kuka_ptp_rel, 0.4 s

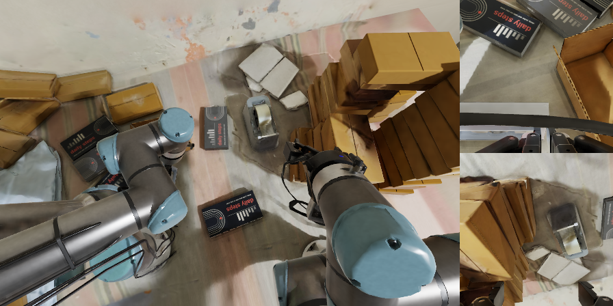R joints 105 -141 137 -128 -107 19, 281 -174 331, 70 -12 -71, 18 98 1, 87. L joints 38 -111 137 -98 -76 36, 289 255 112, 1 37 -93, 100 1 1, 10. Camera 81 2 761, 37 5 -93, 7 -100 -3

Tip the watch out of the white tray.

R: GRIP(87.0)
L: PTP_REL {A1 -0.06, A2 0.21, A3 -0.07, A4 0.20, A5 0.06, A6 -0.34}
L: GRIP(0.0)
